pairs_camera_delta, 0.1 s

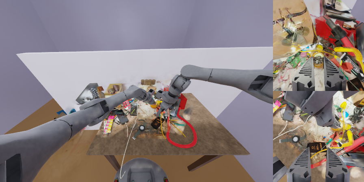R 202 192 662, -13 71 69, 74 -40 55, 72. L 189 126 847, 48 31 82, 72 40 -57, 42. Base. Camera 663, -2 -82 -58

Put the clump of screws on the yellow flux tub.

R: rotation rx=-0.1 ry=-0.1 rz=-0.1 grip=+2 | L: position x=+1 y=+1 z=+1 rotation rx=+0.0 ry=+0.1 rz=+0.0 grip=-3 | base forward=+0 left=+0 turn_left=+0.0
